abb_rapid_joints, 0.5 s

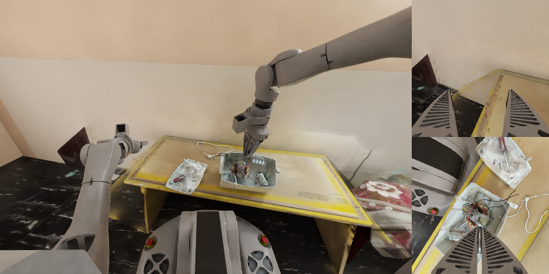R joints 37 -36 -133 -95 34 -23 54, 335 -170 194, 19 5 -98, 92 33 19, 5. L joints 68 3 -10 -101 -1 56 0, 492 372 151, 87 17 -46, 19 -98 0, 119. Base. Camera -246 25 607, 87 -3 -49, -2 -100 1
T_ROB_R: MoveAbsJ [36.7,-35.7,-133.2,-94.5,34.2,-22.7,53.9], vmax, fine, tool0;
T_ROB_R: g_MoveTo 5.0;
T_ROB_L: MoveAbsJ [67.5,3.4,-10.4,-101.2,-0.7,55.5,0.3], vmax, fine, tool0;
T_ROB_L: g_MoveTo 119.1;
Set_base [0.0,0.0,0.0];

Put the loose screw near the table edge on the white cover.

T_ROB_R: MoveAbsJ [32.3,-29.2,-127.2,-90.9,34.7,-27.2,52.6], vmax, fine, tool0;
T_ROB_R: g_MoveTo 0.0;
Set_base [-0.1,-0.1,0.0];
